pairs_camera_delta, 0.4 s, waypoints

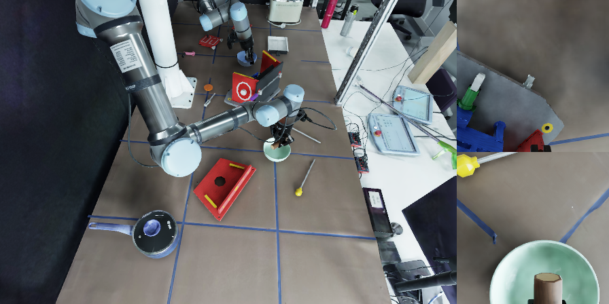R 237 -42 1156, -2 58 82, 60 66 -45, 26. L 135 -519 1401, 30 49 82, 17 -87 46, 8. Camera 1024, 1 -57 -82

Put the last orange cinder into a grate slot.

R: position x=+0 y=+0 z=+0 grip=-26 | L: position x=+4 y=+116 z=-91 rotation rx=-4.6 ry=+10.2 rz=+23.6 grip=-8
